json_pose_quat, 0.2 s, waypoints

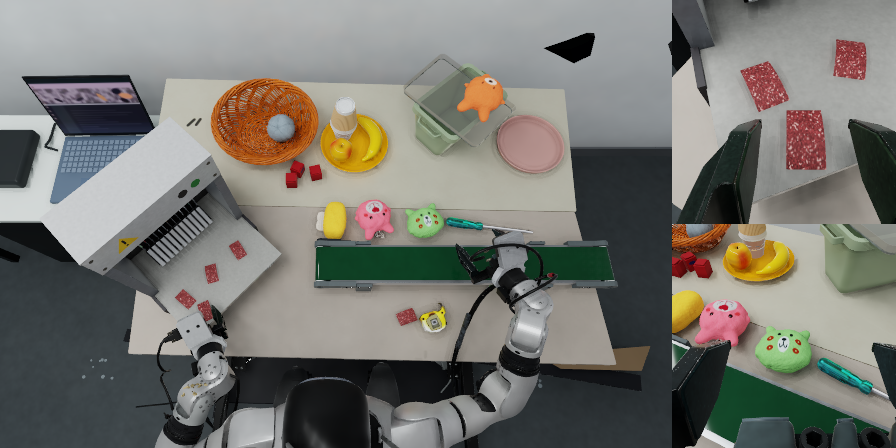R 351 -292 226, 84 34 -43, 38 -93 -1, 82. L 216 286 118, 76 40 -51, 46 -89 0, 48. Camera 79 -5 1034, 36 0 -93, 0 -100 0
{"right": {"position": [0.351, -0.292, 0.226], "rotation": [0.105, -0.830, -0.161, -0.524], "gripper": 0.082}, "left": {"position": [0.216, 0.286, 0.118], "rotation": [0.116, -0.845, -0.207, -0.480], "gripper": 0.048}}

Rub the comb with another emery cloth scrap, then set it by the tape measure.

{"right": {"position": [0.351, -0.293, 0.226], "rotation": [0.106, -0.830, -0.160, -0.523]}, "left": {"position": [0.224, 0.285, 0.100], "rotation": [0.119, -0.844, -0.207, -0.480]}}
